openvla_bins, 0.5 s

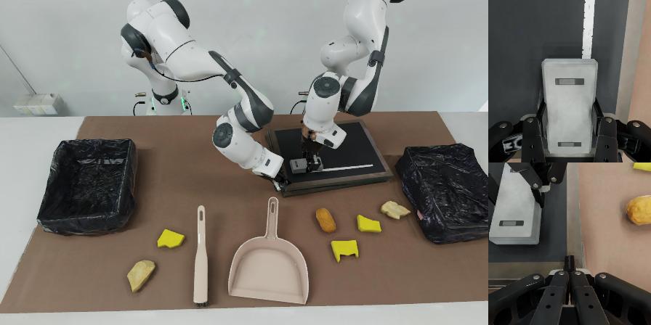R 149 69 978, 61 41 68, 13 79 -59, 1. L 227 7 1017, 2 61 79, 13 79 -60, 49. Camera 889, 0 -60 -80

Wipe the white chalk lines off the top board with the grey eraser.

128 128 128 128 128 128 0 175 125 131 128 128 128 24
